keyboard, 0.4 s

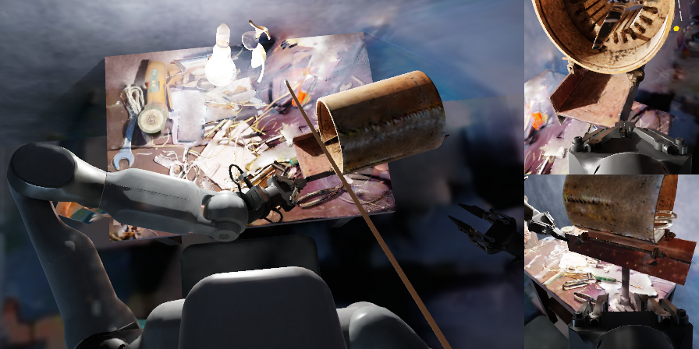R 453 1003 158, -62 53 58, 68 0 73, 39. L 116 1077 252, 69 58 44, 55 -2 -84, 0. Camera 1339, 0 97 24, 100 0 0

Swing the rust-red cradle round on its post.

L> a21 f3 w65 q7
